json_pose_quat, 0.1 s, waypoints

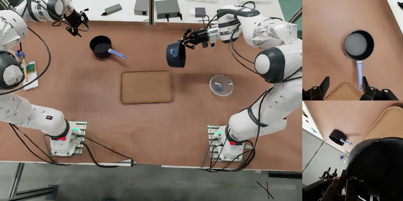R 532 -191 291, -3 92 -39, -87 -22 -45, 8. L 561 405 330, 14 -14 -98, 80 -57 20, 70. Camera -224 -22 1153, 38 0 -93, 2 -100 1
{"right": {"position": [0.532, -0.191, 0.291], "rotation": [0.473, -0.726, 0.409, 0.287], "gripper": 0.008}, "left": {"position": [0.561, 0.405, 0.330], "rotation": [0.096, 0.885, 0.454, 0.029], "gripper": 0.070}}

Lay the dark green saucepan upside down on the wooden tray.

{"right": {"position": [0.566, -0.138, 0.290], "rotation": [0.542, -0.664, 0.408, 0.315], "gripper": 0.000}, "left": {"position": [0.547, 0.332, 0.339], "rotation": [0.104, 0.874, 0.474, 0.029]}}
